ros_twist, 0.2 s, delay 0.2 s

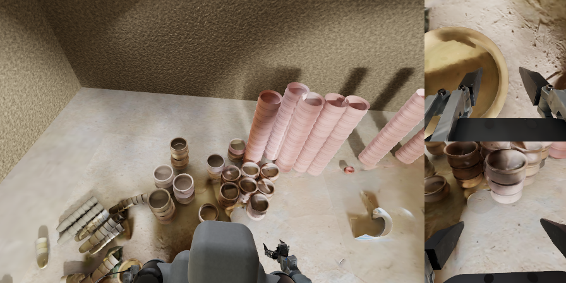R 306 -327 235, 79 23 -57, 28 -96 -1, 101. L 121 435 71, 57 7 -82, 17 -98 4, 52. Camera -92 33 1547, 65 3 -75, 9 -100 3

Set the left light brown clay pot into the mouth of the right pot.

right_twist: {linear: {x: 0.000, y: 0.000, z: 0.000}, angular: {x: 0.00, y: 0.00, z: 0.00}}
right_gripper: {position: 0.101}
left_twist: {linear: {x: 0.003, y: 0.000, z: -0.013}, angular: {x: 0.00, y: 0.00, z: 0.00}}
left_gripper: {position: 0.012}
